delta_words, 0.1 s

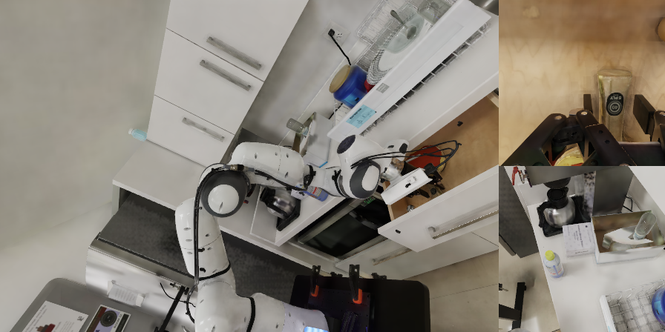R -38 678 692, 0 100 3, -91 -1 41, 46. Camera 542, -31 16 94, 46 89 0

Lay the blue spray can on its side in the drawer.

R right 4 down 8 away 6 tipaway 1 tipright 1 open 1
